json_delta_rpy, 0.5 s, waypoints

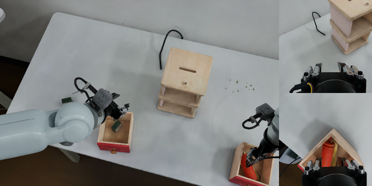R 390 -369 68, -24 1 -97, 63 -75 -17, 45. L 467 106 172, 59 -23 -78, -48 -87 -11, 45. Camera 109 -39 1094, 39 10 -91, 24 -97 0

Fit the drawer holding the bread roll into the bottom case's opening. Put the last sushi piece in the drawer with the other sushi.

{"right": {"position": {"x": -11.5, "y": -1.2, "z": 66.1}, "rotation": {"roll": 2.4, "pitch": -4.5, "yaw": 10.4}, "grip": 0.51}, "left": {"position": {"x": -1.1, "y": 121.7, "z": -34.8}, "rotation": {"roll": 7.6, "pitch": 14.3, "yaw": -16.0}, "grip": 0.51}}
